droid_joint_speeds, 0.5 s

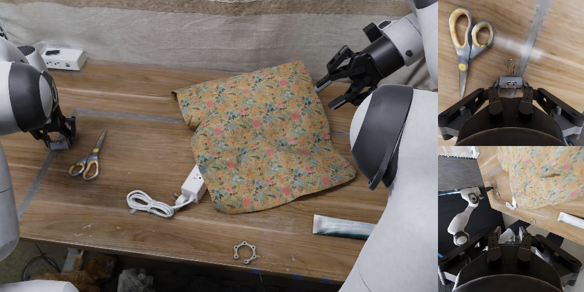R joints -22 19 5 -92 39 77 -63, 547 -242 353, -28 74 -61, -14 -66 -73, 45. L joints 15 41 6 -101 -7 142 144, 614 491 19, 0 0 -100, -28 96 0, 48. Camera -157 -96 953, 66 9 -75, 13 -99 0

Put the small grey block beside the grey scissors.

[0.00, 0.00, 0.00, 0.00, 0.00, 0.00, 0.00, 0.47, -0.01, -0.04, 0.01, -0.02, 0.02, -0.01, -0.01, 0.06]
